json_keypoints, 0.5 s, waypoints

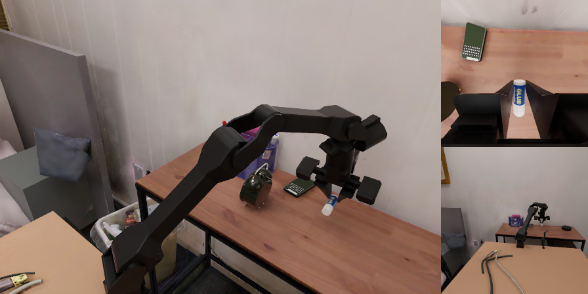R 480 -227 98, 30 -1 -95, 1 -100 2, 19. Camera -196 -361 604, 69 51 -51, 60 -80 2
{"arm": {"points": [444.0, -225.8, 212.6, 479.3, -207.7, 97.7, 479.8, -246.7, 98.3]}}

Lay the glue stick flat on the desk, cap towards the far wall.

{"arm": {"points": [443.5, -258.0, 172.2, 474.9, -243.0, 55.9, 475.2, -279.4, 57.0]}}
